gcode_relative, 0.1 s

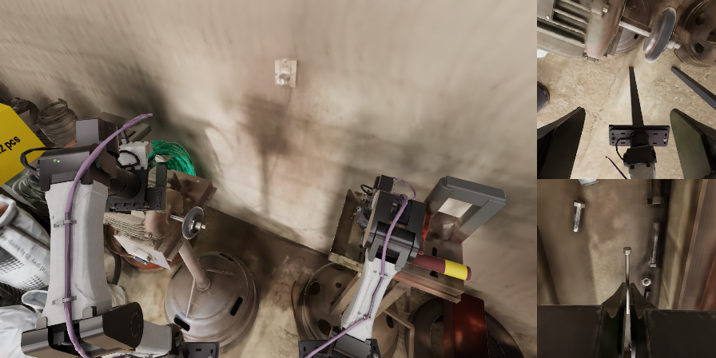R 406 -390 957, 34 -16 -93, -42 -91 0, 3. L 269 256 1309, 47 -1 -88, 0 -100 1, 87. Camera -92 -43 1823, 65 1 -76, -1 -100 -2

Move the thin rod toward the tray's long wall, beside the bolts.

T1 G91 G1 X-0.3 Y0.1 Z-1.3 A0.1 B0.2 C0.0 S0.0
